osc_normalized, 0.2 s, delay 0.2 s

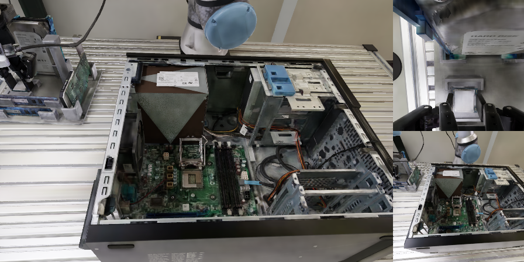R 181 -484 28, -4 1 -100, 12 99 0, 37. Camera 719 -130 462, -64 12 -76, 10 99 7

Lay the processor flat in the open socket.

[0.086, 0.108, 0.156, 0.000, 0.000, 0.000, 1.00]
